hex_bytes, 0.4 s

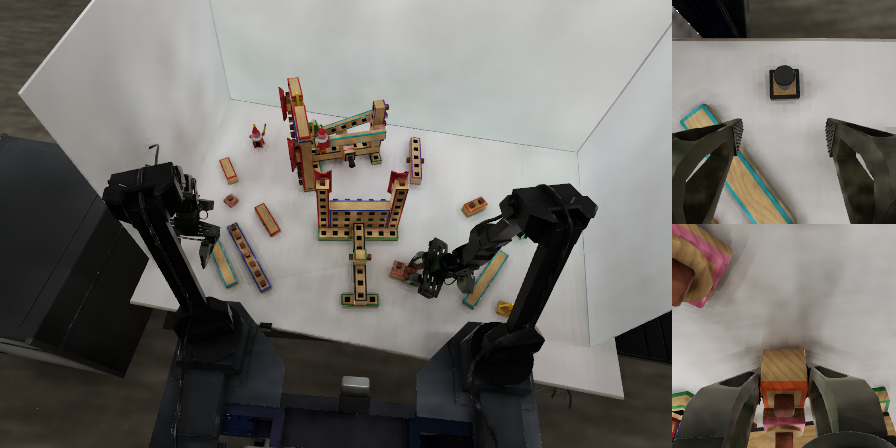R 199 980 411, -48 86 14, -32 -2 -95, 31. L -356 921 419, -8 86 -50, -99 1 17, 61. Camera 996, 1 87 50, 100 -1 0

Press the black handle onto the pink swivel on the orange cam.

7F57FA7FD800800800FFF80C7FB86D7F98107EE175
